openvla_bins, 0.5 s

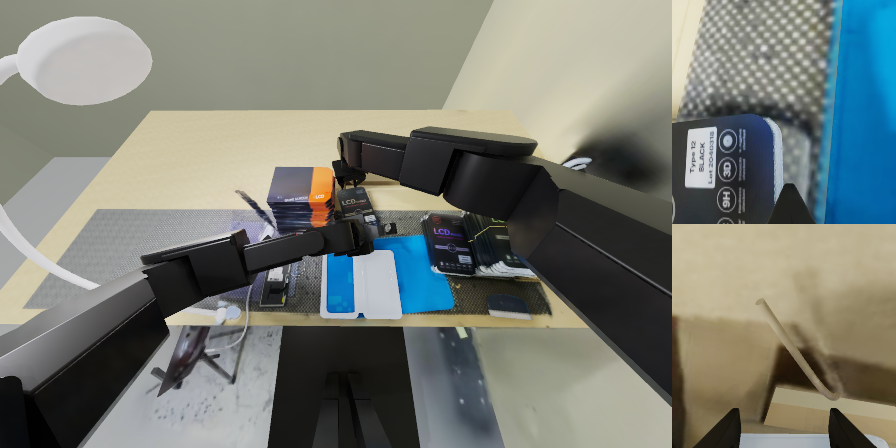R 43 -133 647, -1 48 88, 98 -19 11, 42. L 93 30 556, 50 0 87, 18 98 -10, 0. Base. Camera 518, -1 -49 -87

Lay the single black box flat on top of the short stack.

128 127 127 128 128 128 107 130 127 125 128 128 128 0 128 128 128
